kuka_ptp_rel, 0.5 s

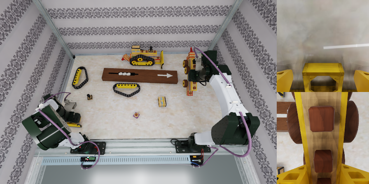R joints -4 83 77 -54 0 -1, 359 -324 202, 51 -3 -86, -3 -100 2, 31. L joints 43 85 42 -46 2 45, 170 444 15, 2 0 -100, -8 -100 0, 74. Camera -102 2 848, 49 1 -87, -1 -100 -1

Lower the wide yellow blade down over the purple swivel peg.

R: GRIP(0.0)
L: PTP_REL {A1 0.04, A2 0.30, A3 0.16, A4 0.10, A5 0.06, A6 0.55}
L: GRIP(0.0)
